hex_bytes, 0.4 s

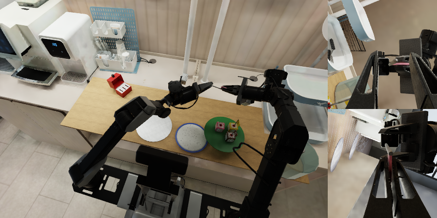R 267 566 515, -82 30 48, -38 34 -86, 2. L 209 574 541, 92 -16 35, -2 -93 -37, 29. Camera 904, 0 82 58, 100 0 0

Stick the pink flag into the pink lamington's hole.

81981A8108038976F1FFF89E79E56D8877FE868ABE
